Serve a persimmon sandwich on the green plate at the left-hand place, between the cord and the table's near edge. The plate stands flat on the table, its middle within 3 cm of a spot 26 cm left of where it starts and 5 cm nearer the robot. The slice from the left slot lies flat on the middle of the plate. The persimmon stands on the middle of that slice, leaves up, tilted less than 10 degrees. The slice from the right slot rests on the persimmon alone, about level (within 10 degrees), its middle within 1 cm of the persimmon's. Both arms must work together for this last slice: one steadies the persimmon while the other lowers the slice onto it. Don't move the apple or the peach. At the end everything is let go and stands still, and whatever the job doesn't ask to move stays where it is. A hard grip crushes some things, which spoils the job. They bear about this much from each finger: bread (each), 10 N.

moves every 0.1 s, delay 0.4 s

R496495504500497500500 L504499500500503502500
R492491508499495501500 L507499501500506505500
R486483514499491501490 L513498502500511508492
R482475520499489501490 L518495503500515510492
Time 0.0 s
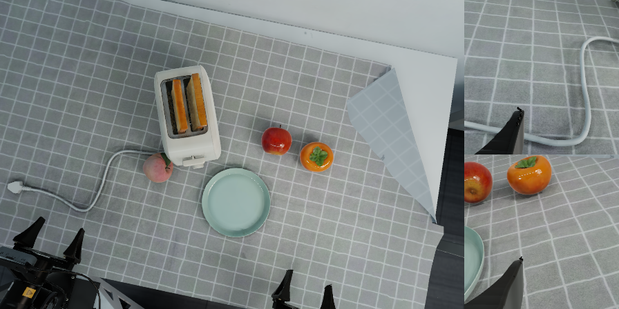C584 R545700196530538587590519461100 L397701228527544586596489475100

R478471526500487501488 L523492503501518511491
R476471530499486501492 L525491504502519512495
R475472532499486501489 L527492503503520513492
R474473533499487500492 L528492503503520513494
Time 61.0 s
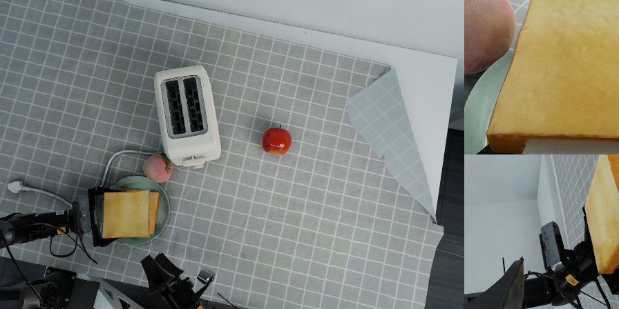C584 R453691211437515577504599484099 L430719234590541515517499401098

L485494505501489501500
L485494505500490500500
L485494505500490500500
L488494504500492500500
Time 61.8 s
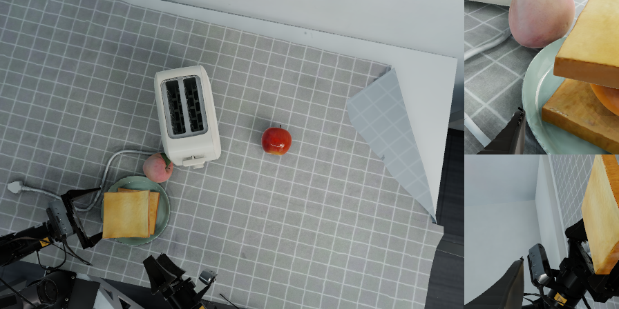C584 R454692210438515577505599484099 L419715237582541540544501410098

L494497500499495500500
L496498499
L499499498
hold
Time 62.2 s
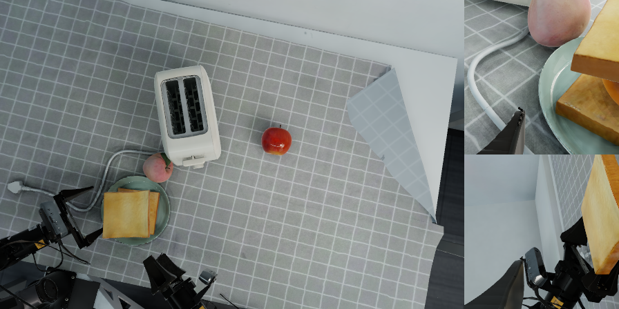C584 R454692210438516577505599484099 L416713239579541546550501413098

hold
hold
hold
hold
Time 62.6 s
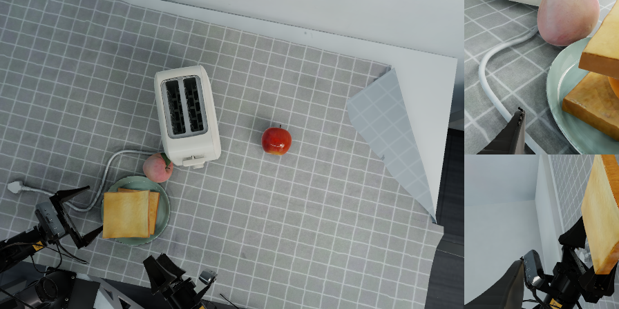C584 R454692210438516577505599484099 L415712239577541548553500415098

hold
hold
hold
L496501502500499500500
L492501504500497501500
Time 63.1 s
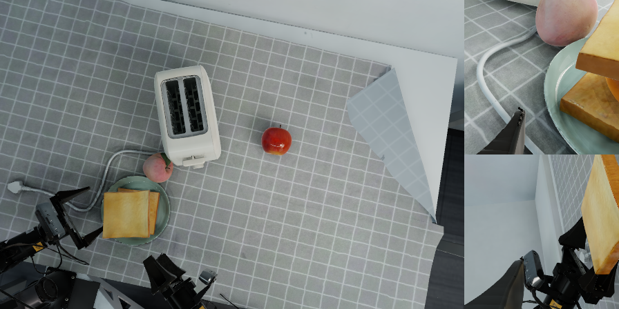C584 R454692210438516577505599484099 L415712238577541548553500415098

L487501506499495502500
L485502506498494502500
L486502506498494502500
L487501506499495502500
L488501506500496502500
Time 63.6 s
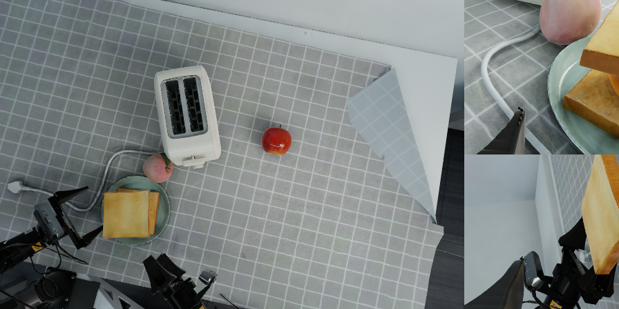C584 R454692210438516577505599484099 L413712239576542550555500416098

L489501507500496502500
L489500507500496502500
L489500507500496502500
L488500507501496502500
